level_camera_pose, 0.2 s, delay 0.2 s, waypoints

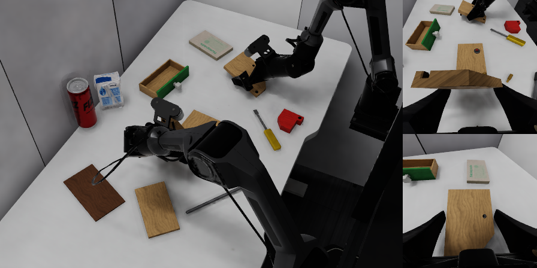R 133 995 1073, -56 62 55, 69 -2 73, 99. L -64 957 769, 34 74 57, 86 0 -51, 88. Camera 1023, 0 77 64, 100 0 0
R533749518444562555569498573099 L484739442534574557586500449088

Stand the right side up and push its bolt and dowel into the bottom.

R533749518443561554568499573074 L484739442534574558586500450081
